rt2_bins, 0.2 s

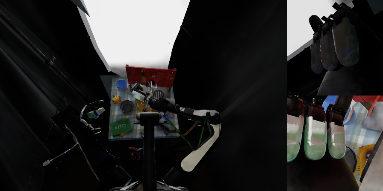R 539 32 190, 83 -3 -55, -4 -100 -1, 44, tips 49 112 70, 59 49 82, 27 85 -5, 45 78 -12, 57 81 -32. L 360 282 195, 57 -64 52, 80 28 -52, 72, tips 33 -122 75, 38 -26 84, 18 -76 6, 34 -76 -8, 48 -75 -21. Camera -30 3 1076, 47 2 -88, 1 -100 -1

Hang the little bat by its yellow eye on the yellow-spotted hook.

0 128 125 130 129 118 127 145 128 128 128 128 128 128 128 128 128 128 128 128 128 128 128 128 128 128 128 128 128 46 128 128 128 128 128 128 128 128 128 128 128 128 128 128 128
